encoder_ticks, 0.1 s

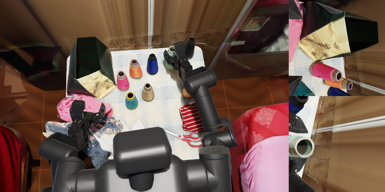R joints -23 -20 13 -100 -31 58 -8, 635 -194 169, 78 17 -60, 22 -98 0, 49. L joints 23 17 16 -160 47 80 20, 363 223 230, 78 -12 -62, -16 -99 0, 108. Camera 27 -20 1331, 30 -1 -95, -7 -100 -1
1791,1821,2192,914,1699,2708,1953,49,2310,2246,2232,229,2586,2959,2275,108

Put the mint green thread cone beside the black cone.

1721,1838,2215,1005,1718,2684,1974,28,2310,2246,2232,229,2586,2959,2275,108
